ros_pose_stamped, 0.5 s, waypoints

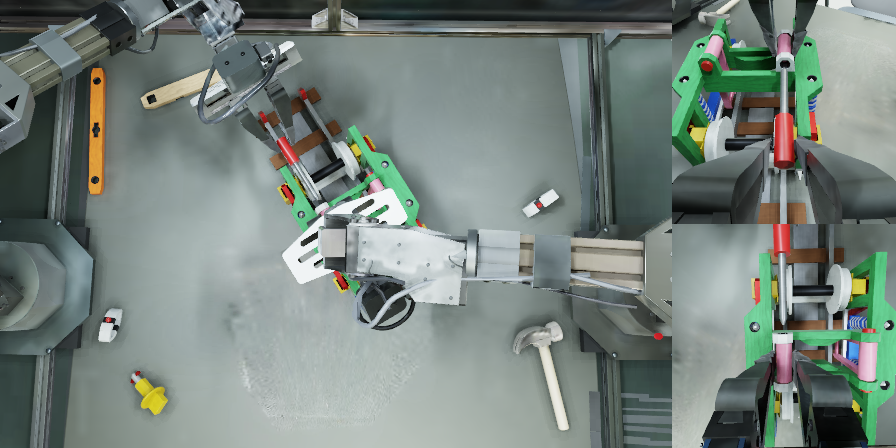R 90 1 130, 22 13 -97, 52 -86 0, 14. L 199 70 132, -73 -47 -49, -53 85 -1, 14. Camera -4 0 845, 13 -1 -99, 1 -100 1
right_pose: {position: {x: 0.0900, y: 0.0014, z: 0.1296}, orientation: {x: -0.956, y: -0.266, z: -0.123, w: 0.033}}
right_gripper: {position: 0.0136}
left_pose: {position: {x: 0.1995, y: 0.0700, z: 0.1316}, orientation: {x: 0.236, y: -0.831, z: 0.146, w: 0.481}}
left_gripper: {position: 0.0136}

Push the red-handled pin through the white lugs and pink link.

right_pose: {position: {x: 0.0900, y: 0.0014, z: 0.1297}, orientation: {x: -0.955, y: -0.267, z: -0.123, w: 0.033}}
right_gripper: {position: 0.0114}
left_pose: {position: {x: 0.1934, y: 0.0666, z: 0.1316}, orientation: {x: 0.239, y: -0.832, z: 0.142, w: 0.481}}
left_gripper: {position: 0.0108}
